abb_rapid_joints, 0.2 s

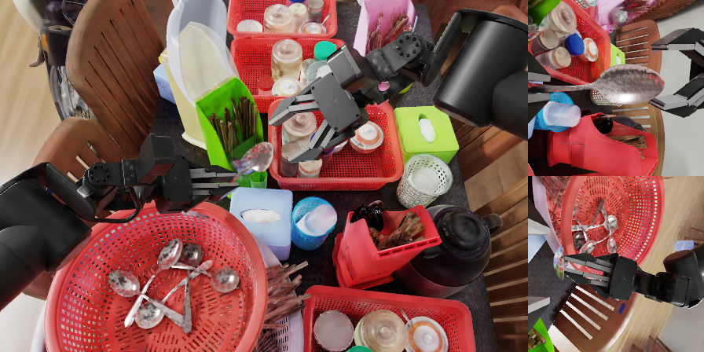R joints -65 -58 65 -101 -37 10 59, 466 -102 357, 1 81 -59, 96 16 23, 59. L joints -70 42 -92 -84 49 -7 -41, 472 -2 261, -1 -91 -42, -99 7 -13, 12. Camera 142 35 880, 46 -14 -88, -30 -95 0
T_ROB_R: MoveAbsJ [-64.6,-57.6,65.3,-101.0,-36.7,9.5,58.8], vmax, fine, tool0;
T_ROB_R: g_MoveTo 58.7;
T_ROB_L: MoveAbsJ [-70.0,42.4,-92.5,-84.1,49.3,-7.2,-41.5], vmax, fine, tool0;
T_ROB_L: g_MoveTo 12.0;

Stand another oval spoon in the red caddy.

T_ROB_R: MoveAbsJ [-64.9,-56.2,65.8,-99.7,-35.8,8.7,60.2], vmax, fine, tool0;
T_ROB_R: g_MoveTo 59.4;
T_ROB_L: MoveAbsJ [-69.5,40.1,-92.2,-81.4,49.2,-8.1,-42.0], vmax, fine, tool0;
T_ROB_L: g_MoveTo 0.0;
